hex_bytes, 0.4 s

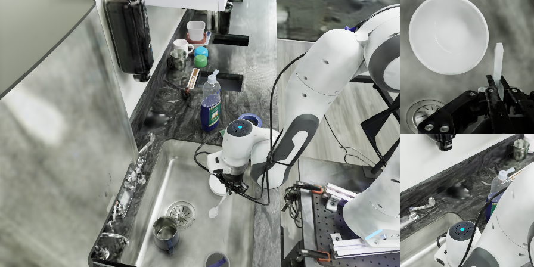R 112 877 497, 0 100 0, 78 0 -63, 9. Camera 992, 0 74 67, 100 0 0

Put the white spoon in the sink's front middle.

604832A7D7BD67F616FFF
